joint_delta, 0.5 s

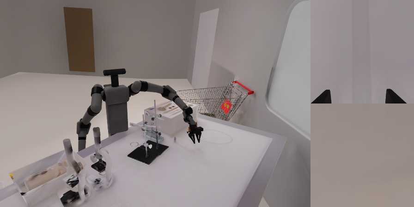R joints 41 32 8 -81 -11 3 -1, 213 -396 -319, 53 -22 -82, 27 -87 41, 89. L joints -30 72 -33 -84 65 37 -13, 529 476 52, 52 -5 -85, -10 -99 0, 37. Torso joints 626. Base. Camera 1619 -438 874, -84 43 -34, 45 89 0

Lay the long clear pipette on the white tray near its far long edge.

L503501496497504497504501 B500500500
